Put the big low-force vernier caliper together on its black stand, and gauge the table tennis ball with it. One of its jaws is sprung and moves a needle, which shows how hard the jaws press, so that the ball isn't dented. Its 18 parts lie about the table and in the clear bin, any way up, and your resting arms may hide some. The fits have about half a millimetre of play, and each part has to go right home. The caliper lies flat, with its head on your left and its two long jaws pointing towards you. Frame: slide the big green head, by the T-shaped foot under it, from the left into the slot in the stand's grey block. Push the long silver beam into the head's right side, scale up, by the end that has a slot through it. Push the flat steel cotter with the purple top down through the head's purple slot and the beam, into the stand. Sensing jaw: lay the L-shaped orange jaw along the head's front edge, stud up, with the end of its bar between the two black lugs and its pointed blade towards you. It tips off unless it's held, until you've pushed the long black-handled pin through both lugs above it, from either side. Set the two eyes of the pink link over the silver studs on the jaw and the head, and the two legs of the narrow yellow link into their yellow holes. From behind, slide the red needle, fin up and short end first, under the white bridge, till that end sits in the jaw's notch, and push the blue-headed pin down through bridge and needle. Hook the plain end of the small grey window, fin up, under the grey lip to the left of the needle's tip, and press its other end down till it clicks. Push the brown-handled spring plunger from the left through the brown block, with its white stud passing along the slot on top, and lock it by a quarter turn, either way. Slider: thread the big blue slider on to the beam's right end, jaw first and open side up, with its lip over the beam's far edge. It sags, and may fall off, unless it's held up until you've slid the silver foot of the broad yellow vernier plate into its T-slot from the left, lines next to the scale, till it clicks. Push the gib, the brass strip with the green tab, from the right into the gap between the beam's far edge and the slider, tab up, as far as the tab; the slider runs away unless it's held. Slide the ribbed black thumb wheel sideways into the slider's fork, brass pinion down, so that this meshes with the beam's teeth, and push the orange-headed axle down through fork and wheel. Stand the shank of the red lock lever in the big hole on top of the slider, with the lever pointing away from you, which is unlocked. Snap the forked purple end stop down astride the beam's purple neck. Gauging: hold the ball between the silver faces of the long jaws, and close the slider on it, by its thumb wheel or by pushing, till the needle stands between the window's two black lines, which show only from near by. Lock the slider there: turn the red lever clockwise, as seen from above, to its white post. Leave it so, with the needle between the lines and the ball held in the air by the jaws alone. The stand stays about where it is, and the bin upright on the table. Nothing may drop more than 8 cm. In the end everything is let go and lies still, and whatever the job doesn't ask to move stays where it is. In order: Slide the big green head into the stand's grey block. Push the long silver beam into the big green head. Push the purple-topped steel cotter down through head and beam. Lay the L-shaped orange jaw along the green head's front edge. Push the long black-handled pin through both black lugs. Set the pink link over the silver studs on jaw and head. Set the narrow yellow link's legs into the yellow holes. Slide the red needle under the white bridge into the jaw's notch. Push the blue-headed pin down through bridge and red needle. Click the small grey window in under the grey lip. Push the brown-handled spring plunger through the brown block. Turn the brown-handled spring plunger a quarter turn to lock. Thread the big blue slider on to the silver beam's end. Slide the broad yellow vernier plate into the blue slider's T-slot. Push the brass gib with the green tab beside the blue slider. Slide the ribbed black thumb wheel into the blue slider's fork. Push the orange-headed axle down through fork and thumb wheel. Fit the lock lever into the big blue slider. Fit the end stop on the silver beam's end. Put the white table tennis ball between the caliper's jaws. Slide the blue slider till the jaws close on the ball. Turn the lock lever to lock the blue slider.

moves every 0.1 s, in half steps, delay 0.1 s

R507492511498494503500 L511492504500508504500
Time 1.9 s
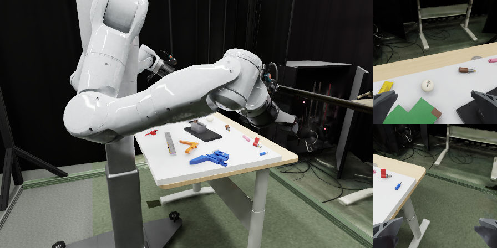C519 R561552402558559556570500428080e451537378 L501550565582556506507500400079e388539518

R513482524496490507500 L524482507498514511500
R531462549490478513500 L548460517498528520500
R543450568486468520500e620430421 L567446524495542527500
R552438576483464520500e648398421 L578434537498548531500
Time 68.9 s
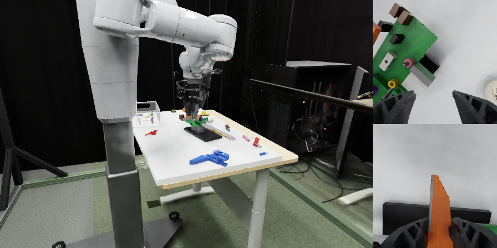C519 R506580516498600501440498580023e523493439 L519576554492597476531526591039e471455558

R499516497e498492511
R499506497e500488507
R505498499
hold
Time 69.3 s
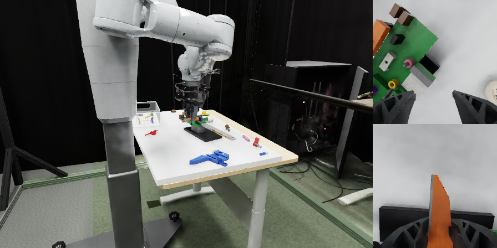C519 R506582515499600500441499581023e522492441 L519576554492597476531526591039e471455558

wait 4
R501504498
R500508496502502497490
R500506496
R495508497
R496508500e499492509
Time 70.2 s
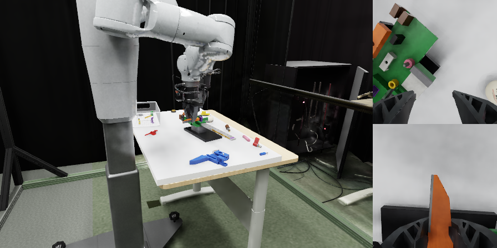C519 R506582515501600501442500581023e523492441 L519576554492597476531526591039e471455558

R497510501e499490509
R503508499
R501508498
R500508500
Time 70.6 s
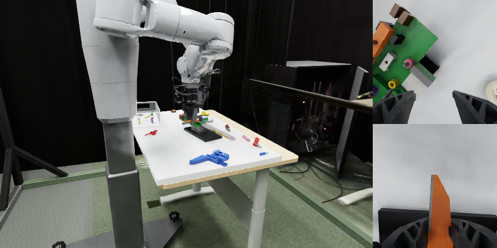C519 R506584515501600501442500581023e522491442 L519576554492597476531526591039e471455558

R499510502
R497510501
R498510499
R498510499
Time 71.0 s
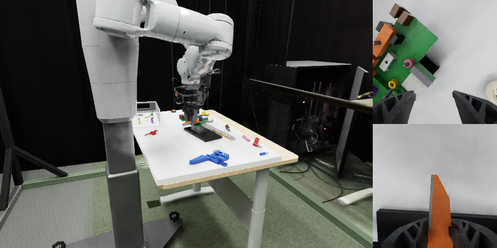C519 R506585515501600501442500581023e522492442 L519576554492597476531526591039e471455558

R498512499
R497512498
R497512498
R498508499
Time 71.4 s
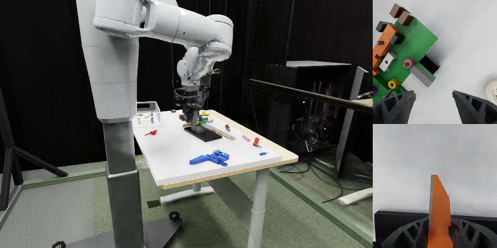C519 R506587515501600501442500581023e522493442 L519576554492597476531526591039e471455558

R499508497
R500510496
R500508496
R499504497
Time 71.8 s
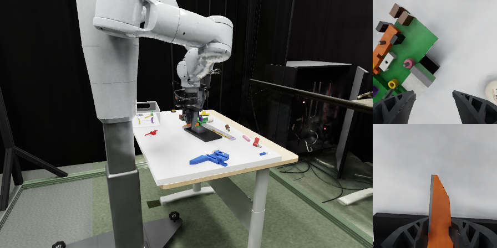C519 R506588514501600501441500581023e522493442 L519576554492597476531526591039e471455558

R497504501
R497504501
R498504499
R500500500
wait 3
L498502511502510497500
R500500500 L497504521504518493500
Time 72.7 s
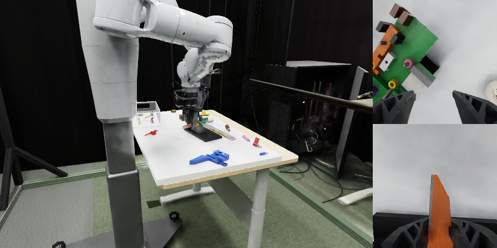C519 R506589515501600501441500581023e522493443 L519576554492597476535525590039e471455558

L491510541512532488492
L488514558516546484492
L486516571519556484495
L483518579522564483500
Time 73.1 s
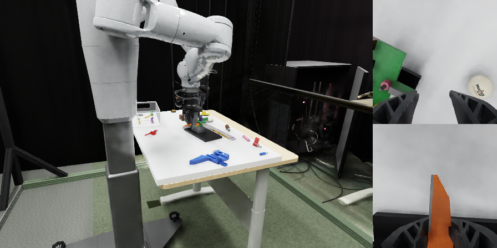C519 R507589515501600501441500581023e522494443 L518579565497599489565510575032e471454557

L482520580524566487500
L480520579527564490500e512494484
L482520580527564493500e521496477
L478520583530566497500
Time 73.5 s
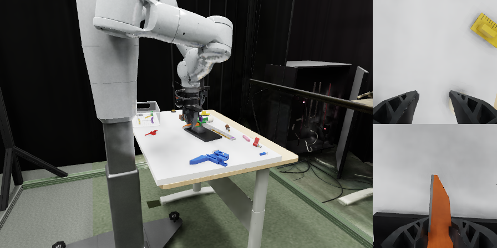C519 R507589515501600501441500581023e522494443 L516582580505600505591493540032e471453556

L478522583532566501500
L476524579532564505500
L477522573531558507500
L478522568530554509500
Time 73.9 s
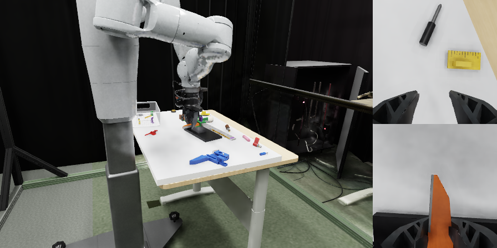C519 R506589515501600501441500581023e522494443 L513586597513596525599489489032e476455552

L482520557525544508500
L486520547521534508500e523534481
L495518532511520504500e517530487
L497520521505508503500
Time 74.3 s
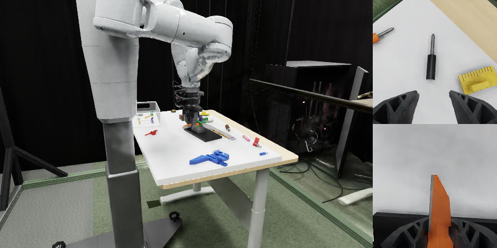C519 R506589515501600501441500581023e522494443 L511589607517592536592498460032e480460549

L500512512
L501504503
hold
hold
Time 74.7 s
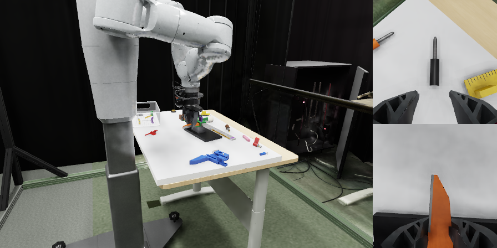C519 R506589515501600501441500581023e522494443 L511591609517591537591500458032e481464549

L504514509503502499500
L508528514
L507542516503500499500
L509546517
L506536513
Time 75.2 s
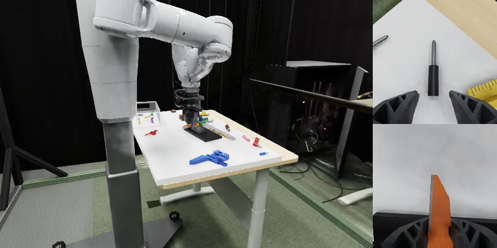C519 R506589515501600501441500581023e522494443 L512597612518591538590500457032e481469550

L502524508
L502512504501500498489
L499506502501500498489
L498504499500500500494
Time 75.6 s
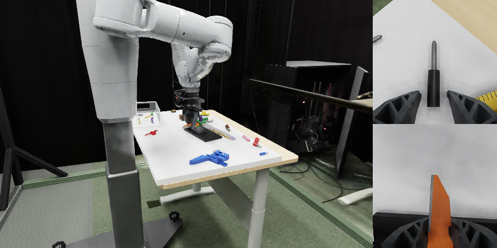C519 R506589515501600501441500581023e522494443 L513600614519590539590500457025e481474551

L497504498
L498504499
hold
L498502499498500499478
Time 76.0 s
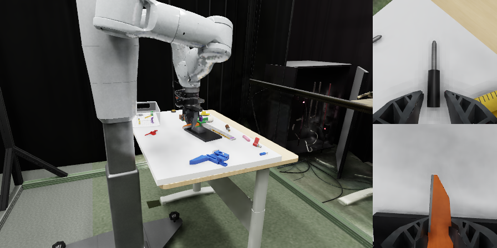C519 R506589515501600501441500581023e522494443 L513601614519590539590500457022e481474551

L498502499498500499478
L498502499500500500489
L498502499500500500489
L498502499500500500489
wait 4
L499486497
L499468497
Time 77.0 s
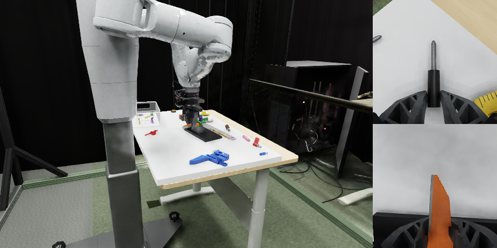C519 R506589515501600501441500581023e522494443 L512600613519590539590500457012e481471551

L496436484497504498490
L490414466496506495490
L481416454494508494490
L478430447492510493490
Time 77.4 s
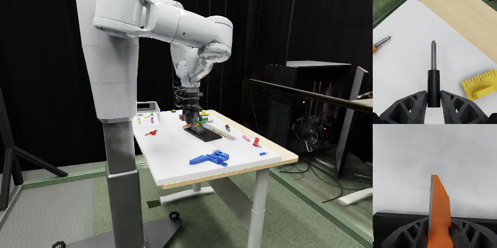C519 R506589515501600501441500581023e522494443 L511588608522591535588497454012e480460549

L469450432492512490490e491432472
L465462418490514489490e492442470
L450480400487516490490
L449488390488518486490
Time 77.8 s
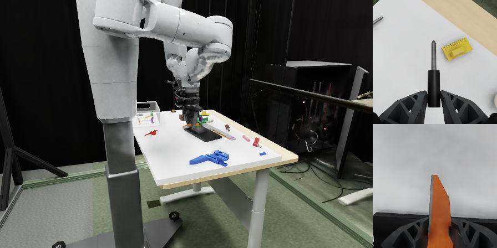C519 R506589515501600501441500581023e522494443 L505579592532591526582486445012e478447544

L443498382488520486490
L443500377486520485490e507498488
L442500374486520485490e513514489
L437502380488520486490
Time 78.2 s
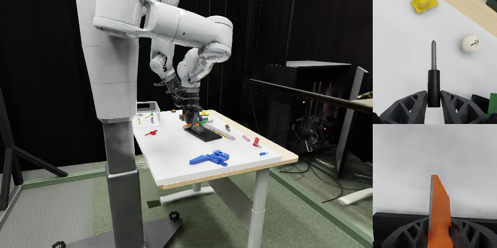C519 R506589515501600501441500581023e522494443 L495578564549587510568469434012e477445544

L438504379489520484490
L440506375487518483490e513560524
L444510384488516486490e517574522
L447512398491514488490
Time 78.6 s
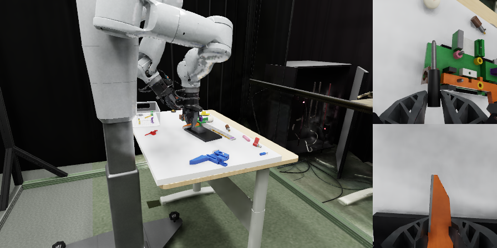C519 R506589515501600501441500581023e522494443 L485577543560580497554457428012e479453547

L464522427493510491490
L476532451494506494490
L493532480e510556499
L499532497e519540481
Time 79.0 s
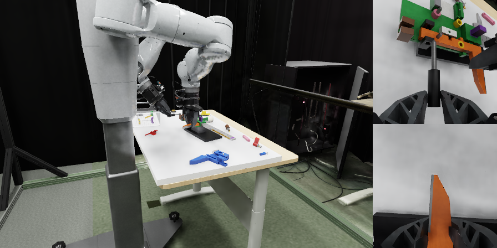C519 R506589515501600501441500581023e522494443 L479582530565575490546451426012e479467553

L503518499
L502506501
hold
hold
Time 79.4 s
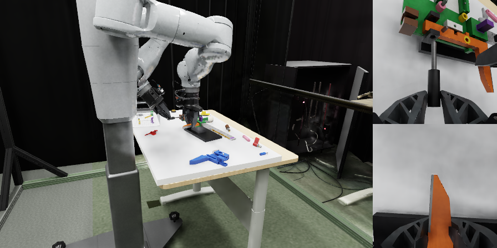C519 R506589515501600501441500581023e522494443 L479585529565575490546450426012e481472551

L503504502501500498490
L504508505503502495490
L504506505
L506502506e513502482
L509500505e517498475
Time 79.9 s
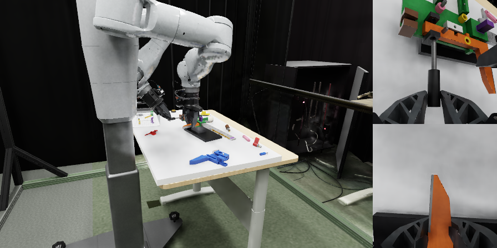C519 R506589515501600501441500581023e522494443 L480585530567574490544450425012e481473551

L507502504
L506502506
L508500507
L509498508
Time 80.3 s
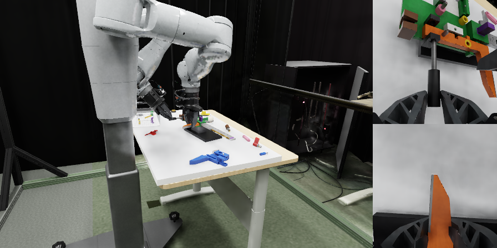C519 R506589515501600501441500581023e522494443 L481586530566574490544450425012e483473548

L511498509e513494478
L514500508e514496476
L510500506
L510498506
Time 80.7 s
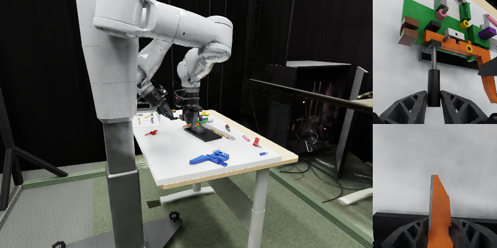C519 R506589515501600501441500581023e522494443 L483586532566574490544450425012e485472545

L510498506
L512500507
L510500506
L512498507e509494482
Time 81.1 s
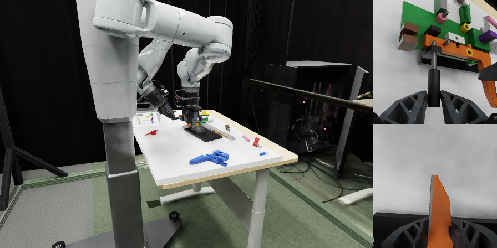C519 R506589515501600501441500581023e522494443 L484586533566574490544450425012e485471543

L512498507e510494480
L512500507
L510498506
L510498506
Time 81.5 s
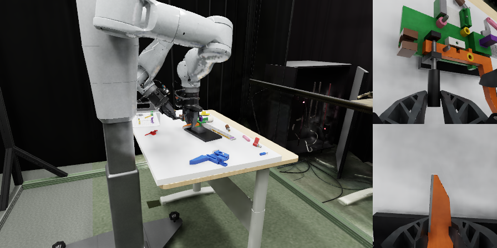C519 R506589515501600501441500581023e522494443 L486586534566574490544450425012e487471541

L512498507
L512500507
L510500506
L509498505
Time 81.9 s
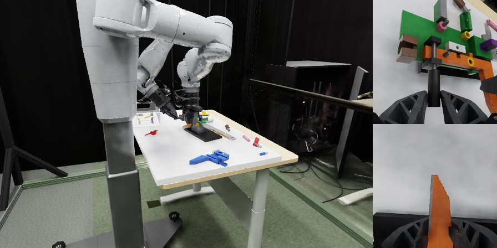C519 R506589515501600501441500581023e522494443 L487586535566574490544450425012e487470540

L510498506
L509498505
L507498504e505498487
L505500503e505498487
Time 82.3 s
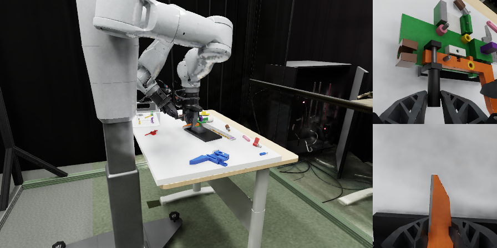C519 R506589515501600501441500581023e522494443 L489586535566574490544450425012e487470540

L503500502
hold
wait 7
R500500500500500500514 L502500501500500500514
L500500500
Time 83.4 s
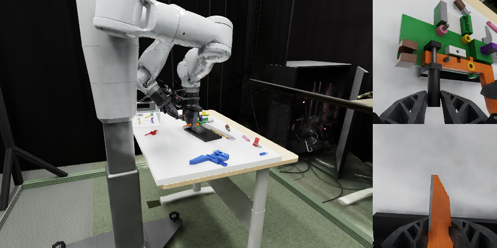C519 R506589515501600501441500581023e522494443 L489586535566574490544450425013e488470539

R500500500500500500512 L500500500500500500511
hold
hold
hold
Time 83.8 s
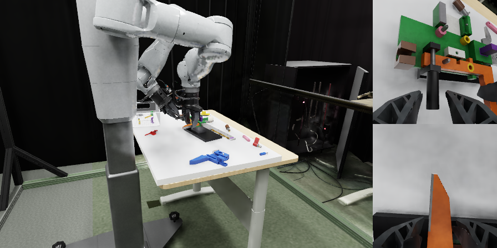C519 R506589515501600501441500581035e522493442 L489586535567574490544450425025e488470538

hold
R500486500 L487490502
R500470500 L480480502
R523450500505490499500 L475474506496492507500
R542440497510480499500 L476472509492484514500
R582452491518464497500 L481470512486468524515
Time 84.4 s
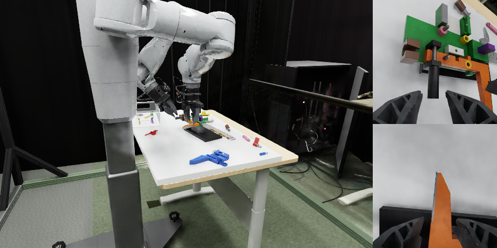C519 R508582514500600502437498577035e524490439 L485582536564576490548450428025e487465538

R610468487525450497500 L486472512480456533515
R631486476526446495500 L496470511482450534509
R632494474528444491500e510512413 L501470510482446534500
R631500472528444489500 L503470507485448528500
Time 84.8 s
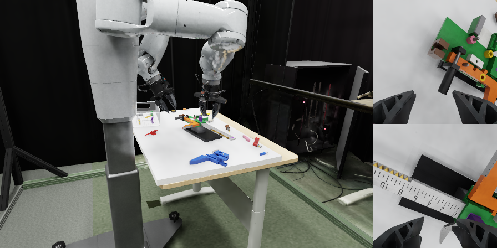C519 R529576512498598521412489546035e528486424 L481577539545589499581459458039e484448531

R635502469530438485500 L505472508492452525500
R641508463527436482500e504462477 L503478502495460520500
R646516455526432476500e504468493 L507480500496468514500
R632532451521440477500e500494507 L504488500497480510500
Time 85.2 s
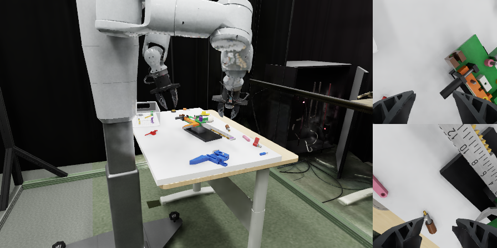C519 R552577512496590543401492508035e529486418 L480573541524597506597476494039e477432525

R606548452512454479500 L506492501500488504500
R567562470505478487500 L503496499499494502500
R535568493507484492500 L504498498
R518554497505492496500
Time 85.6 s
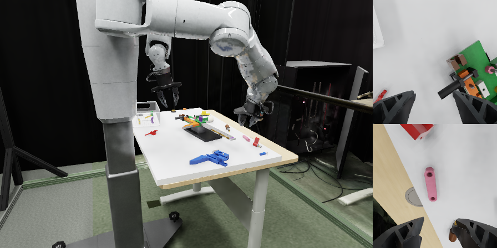C519 R568585506495587549401503484035e528488421 L481572541522597507597478499039e475430524

R506540501
R500518504
R497506501
hold
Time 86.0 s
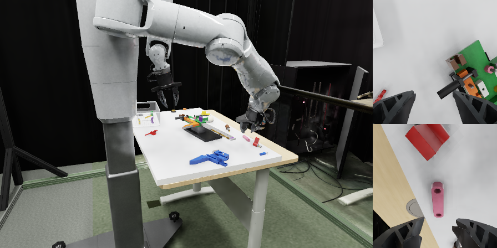C519 R569591507495586550402505482035e526494425 L481572541522597506597478499039e475430524

hold
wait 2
R500514507
R500526516
R494540522
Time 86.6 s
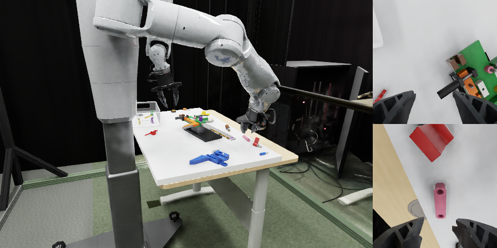C519 R570593507495586550402505482035e526495427 L481572541522597506597478499039e475430524

R494544525
R493536519
R493526512
R497512505500500500486
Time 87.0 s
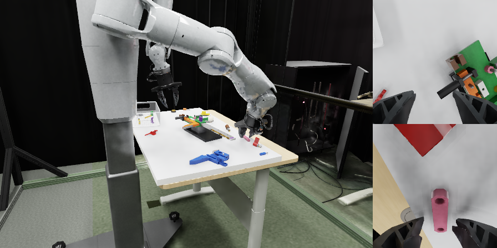C519 R569600512495586550402505482035e522502435 L481572541522597506597478499039e475430524

R497506501500500500486
R500502500500498500492
hold
hold
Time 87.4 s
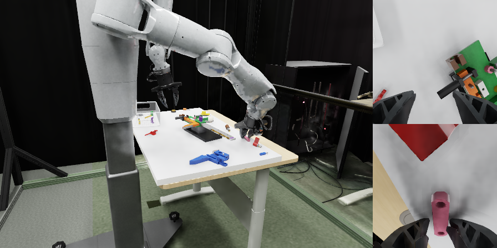C519 R569600512495586550402505481023e521503436 L481572541522597506597478499039e475430524

R496502500
R496502500500500500478
R500502500500500500478
R503498499500500500487
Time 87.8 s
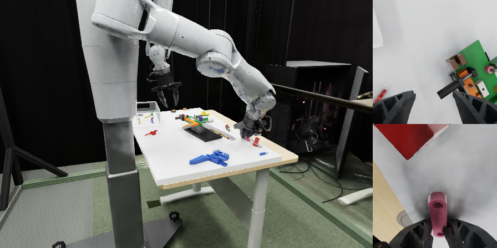C519 R569601512494586550402505481014e521503436 L481572541522597506597478499039e475430524

R500500500500500500487
R500500500500500500487
R503500499
hold
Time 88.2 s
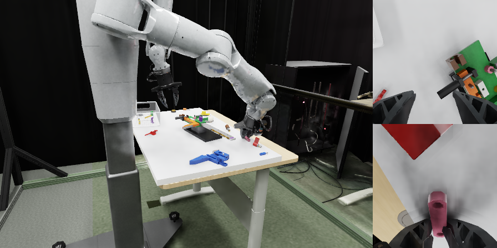C519 R569601512495586550402505481014e521503436 L481572541522597506597478499039e475430525

hold
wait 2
R497486501 L513500501498492503500
R497472501 L529502501493484508500
R495436504500506500490 L572502501484470511500
